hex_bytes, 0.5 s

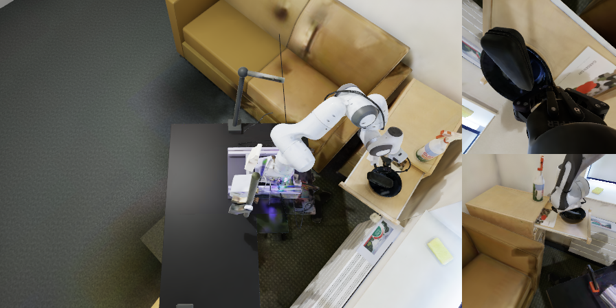R 897 1731 596, 23 95 -23, 15 20 97, 6. Camera 1757, 0 93 37, 100 0 0

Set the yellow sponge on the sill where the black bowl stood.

7FE8038097F17FC809AFD
